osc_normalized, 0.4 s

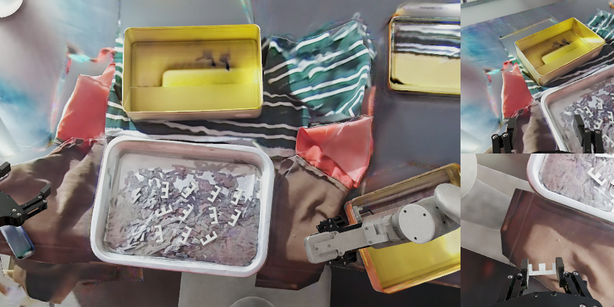R 211 -92 86, -19 47 -86, 93 38 0, 34. L 265 422 276, 76 -33 -56, -39 -92 1, 71. Camera 186 86 1000, 21 2 -98, 8 -100 0

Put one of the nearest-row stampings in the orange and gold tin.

[0.015, -0.356, 0.070, 0.025, 0.011, 0.038, 0.07, 0.000, 0.000, 0.000, 0.000, 0.000, 0.000, -1.00]
